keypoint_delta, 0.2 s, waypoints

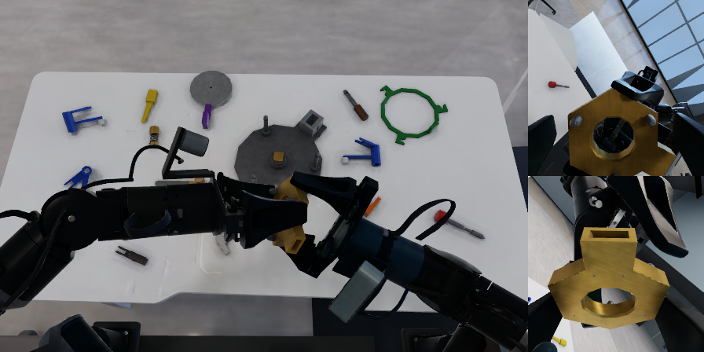R 21 463 161, -90 -19 39, 38 -79 49, 74. L 10 448 161, 95 26 16, 30 -81 -51, 100. Camera 852, -1 92 40, 100 1 0

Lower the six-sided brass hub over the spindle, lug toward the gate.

R500500500515468521484533481 L503500499501500500500500500
